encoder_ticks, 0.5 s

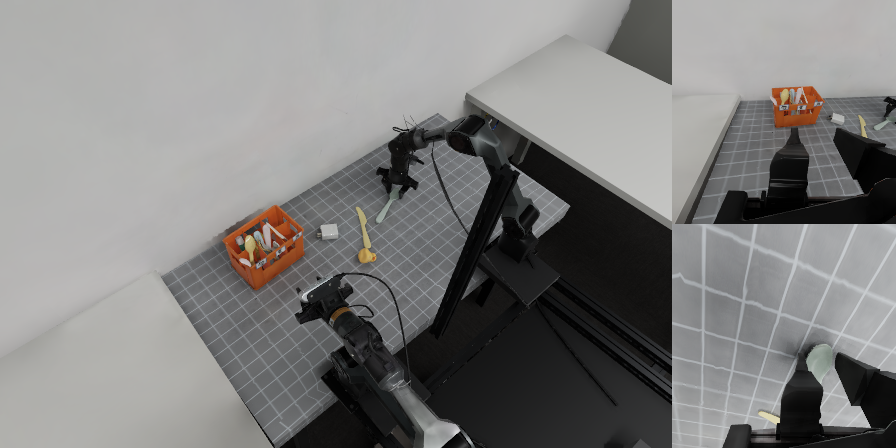R joints 10 130 -82 1 48 79, 399 -232 15, -1 1 -100, -94 -33 1, 40. L joints -4 10 -7 -2 24 1, 180 284 239, 92 -9 -38, -10 -99 0, 46. Camera -286 585 1197, 47 -39 -79, -63 -78 0
2165,3522,1112,2064,2597,2946,40,2004,2166,1965,2023,2320,2054,46

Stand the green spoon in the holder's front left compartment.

2171,3502,1123,2057,2599,2945,0,2004,2166,1965,2023,2320,2054,47
